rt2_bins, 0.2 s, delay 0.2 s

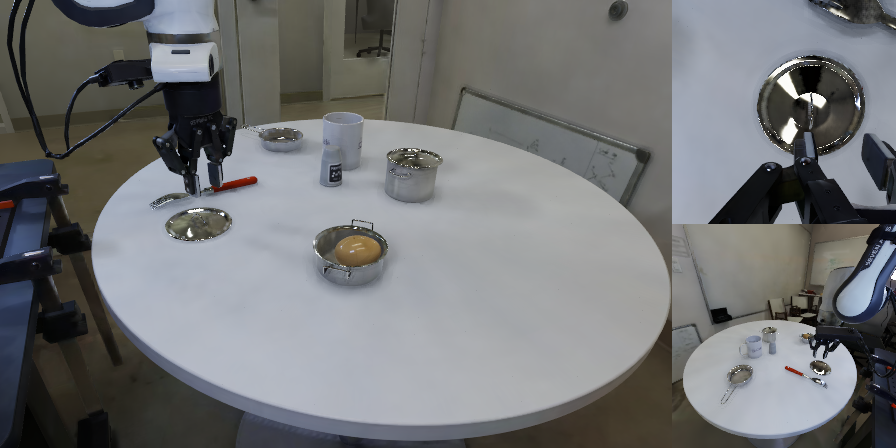R 405 27 66, 0 0 -100, 86 51 0, 39. Camera 314 -594 361, 39 77 -51, 90 -43 3

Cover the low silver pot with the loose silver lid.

0 129 129 120 128 128 128 142
